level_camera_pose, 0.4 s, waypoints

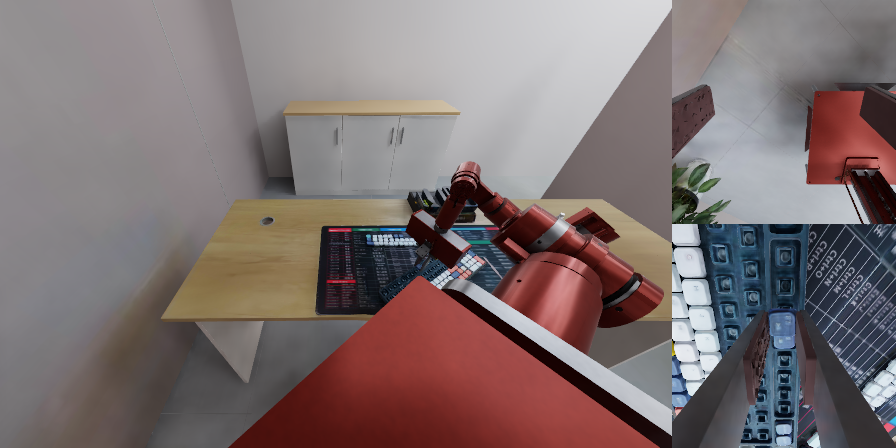R 266 571 473, -6 99 9, -58 -11 81, 16. L -570 554 -21, 1 100 -1, 76 0 65, 94. Base. Head -40 40. Camera 631, 0 64 77, 100 0 0
R567643368494599509442489581016 L358638245501600499576500565094 B500500500 E500500

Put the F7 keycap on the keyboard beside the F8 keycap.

R567643368494599509442489581000 L358638245501600499576499565094
